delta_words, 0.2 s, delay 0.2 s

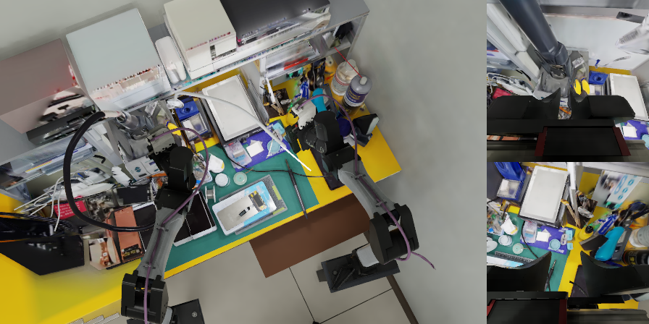R 148 1324 471, -53 58 62, 78 4 63, 64. L -252 1232 404, -54 29 79, 83 2 56, 20. Camera 1463, -1 96 27, 100 1 0

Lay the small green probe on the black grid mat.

R right 18 down 19 away 35 tipnear 1 cw 2 tipright 3 open 1 L right 3 down 21 away 22 ccw 1 close 1
